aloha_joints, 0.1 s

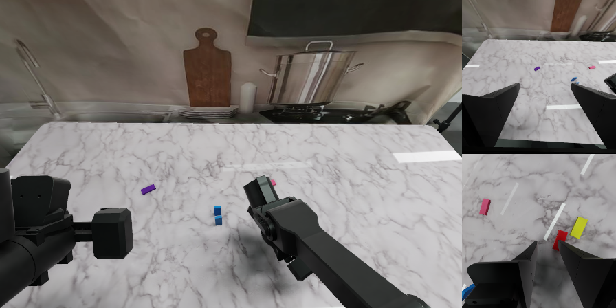R joints 20 112 80 -44 22 76, 411 -140 50, 33 -27 -90, -83 -55 -14, 34. L joints -1 70 74 -45 -1 -1, 352 222 273, 75 1 -66, 2 -100 1, 85. Camera 165 -6 621, 68 -1 -73, -1 -100 0
[-0.009, 1.228, 1.290, -0.783, -0.014, -0.021, 0.99, 0.348, 1.962, 1.399, -0.768, 0.381, 1.320, 0.39]

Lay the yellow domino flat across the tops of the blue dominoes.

[-0.009, 1.228, 1.290, -0.783, -0.014, -0.021, 0.99, 0.276, 2.011, 1.441, -0.915, 0.366, 1.520, 0.39]
